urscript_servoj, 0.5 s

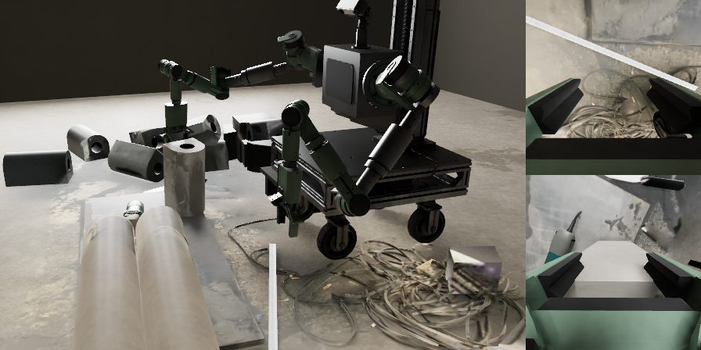R joints 151 -51 -112 -70 51 119 93, 553 -472 302, 3 -10 -100, -95 -31 0, 75. L joints 49 81 -88 -108 -32 141 -37, 419 448 303, 3 -1 -100, 0 -100 1, 75. Camera 938 1676 956, -32 -88 -34, -94 34 0
servoj([2.6393, -0.8936, -1.9540, -1.2248, 0.8924, 2.0749, 1.6252]) # right
rq_move(0) # right
servoj([0.8571, 1.4119, -1.5309, -1.8864, -0.5508, 2.4672, -0.6395]) # left
rq_move(0) # left

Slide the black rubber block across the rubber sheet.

servoj([2.6750, -0.9168, -1.9732, -1.1659, 0.8828, 2.0365, 1.4378]) # right
